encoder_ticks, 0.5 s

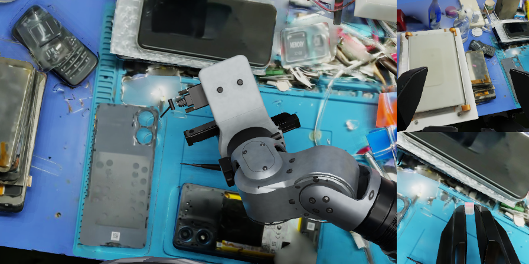R joints -45 -38 47 -24 90 42 -61, 263 -42 48, 60 21 -77, 36 -93 2, 8. L joints 61 56 110 -32 -83 63 -47, 150 288 272, 77 -27 -58, -32 -95 2, 82. Camera 147 -5 860, 9 -1 -100, 2 -100 1
1540,1615,2585,1769,3069,2530,1357,8,2737,2686,3297,1688,1099,2764,1516,82

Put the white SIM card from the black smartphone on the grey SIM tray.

1727,1552,2673,1608,2911,2418,1342,4,2737,2686,3297,1688,1099,2764,1516,82
